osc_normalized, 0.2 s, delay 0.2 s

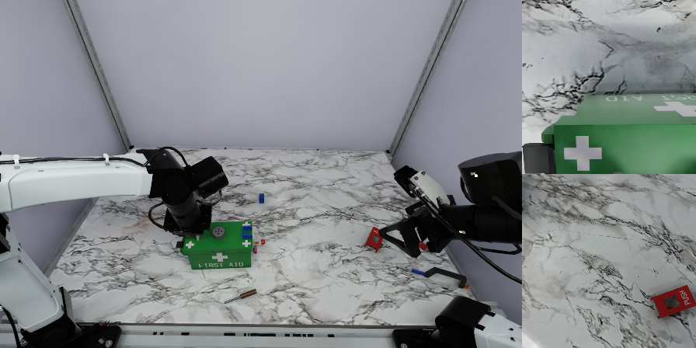R 161 -285 237, 57 43 -70, 60 -80 -1, 95. L 223 160 114, 26 0 -97, 4 -100 1, 18. Camera -175 -1 643, 76 0 -65, 1 -100 1

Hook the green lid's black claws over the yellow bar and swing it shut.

[0.000, 0.000, 0.000, 0.000, 0.000, 0.000, -1.00, -0.001, 0.002, -0.001, 0.000, 0.000, 0.000, 0.60]
